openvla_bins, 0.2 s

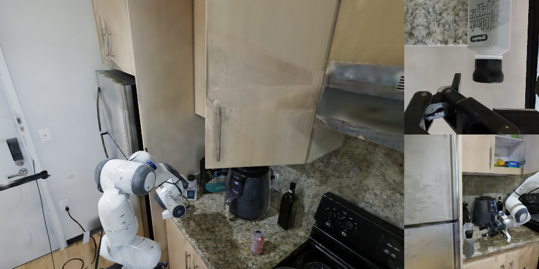R -238 362 1396, -36 -4 93, -92 15 -35, 88. Camera 1048, 0 -92 -40

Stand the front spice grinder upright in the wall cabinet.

127 128 130 128 128 128 252
